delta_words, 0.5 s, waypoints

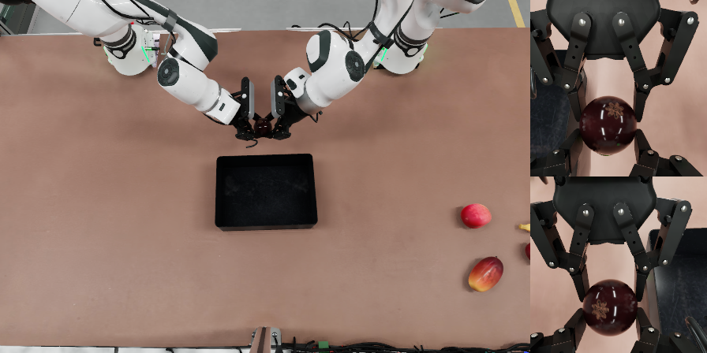R -40 900 480, 57 82 1, 2 0 -100, 57. L -6 902 480, -57 82 -1, -2 0 100, 58. Camera 1064, -2 94 33, 100 2 0

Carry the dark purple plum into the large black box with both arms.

R right 7 up 1 near 50 close 40 L left 4 up 1 near 49 tipaway 0 close 40
